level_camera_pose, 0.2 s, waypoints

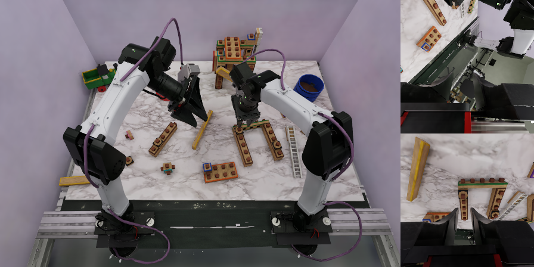R 167 734 453, -4 97 25, 98 -1 20, 32. L -1 549 351, 80 56 -21, 55 -83 -12, 50. Camera 848, 0 88 48, 100 0 0
R542684363496597525598499520032 L500637338580556479555417488050

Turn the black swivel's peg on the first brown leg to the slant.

R540684364495597525598499521033
